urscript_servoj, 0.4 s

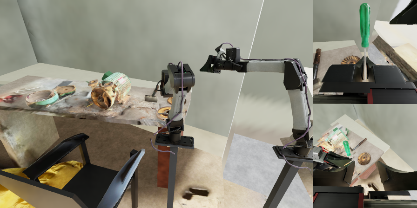R joints 47 115 102 2 -2 17, 411 152 273, 65 74 -19, 68 -67 -29, 77. L joints 20 76 25 52 51 -9, 362 299 185, 86 -51 1, -50 -85 14, 6. Camera -756 289 655, 86 14 -49, 16 -99 0
servoj([0.8212, 2.0143, 1.7821, 0.0360, -0.0302, 0.2885]) # right
rq_move(30) # right
servoj([0.3505, 1.3278, 0.4401, 0.9051, 0.8824, -0.1513]) # left
rq_move(238) # left

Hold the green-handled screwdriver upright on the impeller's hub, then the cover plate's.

servoj([0.9360, 2.0926, 1.7823, 0.2645, 0.0009, 0.3573]) # right
rq_move(33) # right
servoj([0.3395, 1.3019, 0.4396, 0.9880, 0.9233, -0.1195]) # left
rq_move(255) # left
